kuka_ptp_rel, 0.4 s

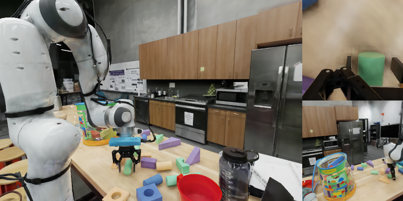R joints -2 -4 -1 -164 -12 150 -22, 311 -26 15, -17 -10 -98, -51 86 0, 66. Camera -178 -470 452, 85 51 -15, 51 -86 -3

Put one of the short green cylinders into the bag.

PTP_REL {A1 -0.01, A2 0.29, A3 -0.03, A4 0.17, A5 0.01, A6 0.14, A7 0.03}
GRIP(66.2)
